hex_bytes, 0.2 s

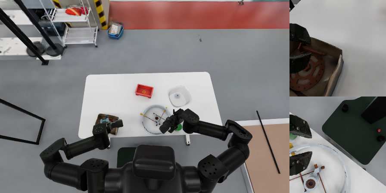R 189 1137 236, -14 98 -12, -64 0 77, 34. L -283 1172 321, -13 84 52, 17 53 -83, 23. Camera 1227, 1 91 41, 100 -2 0

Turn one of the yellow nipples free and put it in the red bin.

7DB812898800800800A787F67697077F57F97FEC17
